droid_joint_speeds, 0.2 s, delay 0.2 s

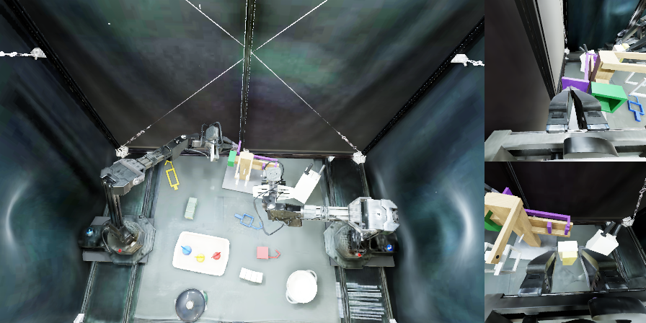R joints -7 5 15 -54 81 99, 212 -131 207, 79 -14 -60, -7 -99 13, 36. L joints 57 22 9 -96 49 118, 376 27 186, 8 -96 -25, -100 -8 -1, 0. Camera -205 21 1227, 44 -2 -90, 1 -100 3

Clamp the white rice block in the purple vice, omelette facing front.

[-0.02, 0.07, -0.07, -0.10, 0.05, 0.18, 0.46, 0.00, -0.01, 0.02, -0.04, -0.03, 0.05, 1.00]
